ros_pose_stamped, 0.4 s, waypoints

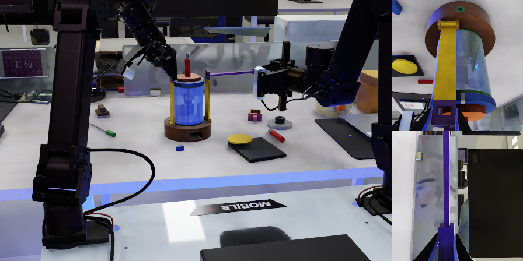R 423 -170 152, 86 51 0, 0 0 100, 13. L 390 61 162, 9 -50 -86, 99 16 1, 20. Camera -726 238 437, 92 -19 -35, -20 -98 1
right_pose: {position: {x: 0.4229, y: -0.1696, z: 0.1518}, orientation: {x: 0.351, y: 0.615, z: 0.613, w: 0.350}}
right_gripper: {position: 0.0128}
left_pose: {position: {x: 0.3904, y: 0.0611, z: 0.1618}, orientation: {x: 0.626, y: 0.734, z: -0.167, w: 0.203}}
left_gripper: {position: 0.0200}

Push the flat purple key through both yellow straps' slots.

right_pose: {position: {x: 0.4217, y: -0.1622, z: 0.1518}, orientation: {x: 0.352, y: 0.614, z: 0.612, w: 0.353}}
right_gripper: {position: 0.0000}
left_pose: {position: {x: 0.3906, y: 0.0615, z: 0.1616}, orientation: {x: 0.623, y: 0.737, z: -0.168, w: 0.202}}
left_gripper: {position: 0.0176}
